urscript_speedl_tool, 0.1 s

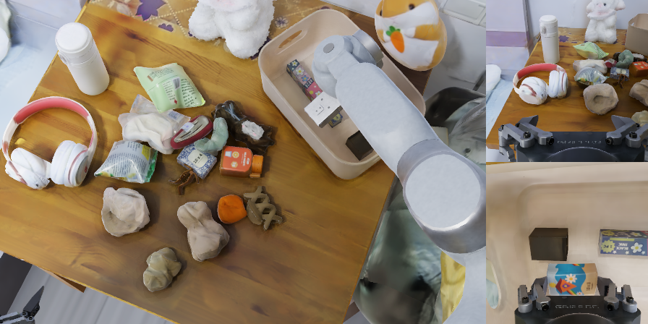R 254 1131 513, 33 93 14, -57 8 82, 67. L -355 968 173, 24 58 78, 96 0 -29, 102. Camera 1156, 0 94 35, 100 0 0

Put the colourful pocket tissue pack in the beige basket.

speedl(in_tool([-0.010, -0.005, 0.002, 0.03, -0.04, -0.02]), a=5) # right
rq_move(48) # right
speedl(in_tool([0.000, 0.000, 0.000, 0.00, 0.00, 0.00]), a=5) # left
rq_move(0) # left
